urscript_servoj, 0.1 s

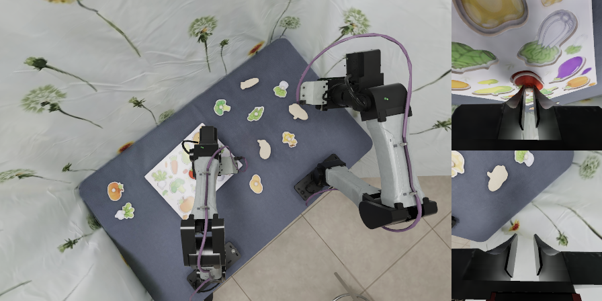R joints -28 67 74 -72 -4 -82, 211 -389 235, 40 -13 -91, 74 -54 40, 30. L joints -38 118 81 -61 -8 85, 304 89 27, -3 19 -98, -83 54 13, 13. Camera 211 25 964, 9 -7 -99, -63 -78 0
servoj([-0.4892, 1.1697, 1.2863, -1.2576, -0.0674, -1.4388]) # right
rq_move(168) # right
servoj([-0.6594, 2.0626, 1.4148, -1.0662, -0.1328, 1.4886]) # left
rq_move(218) # left

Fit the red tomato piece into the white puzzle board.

rq_move(166) # right
servoj([-0.6600, 2.0749, 1.4203, -1.0636, -0.1336, 1.4878]) # left
rq_move(255) # left
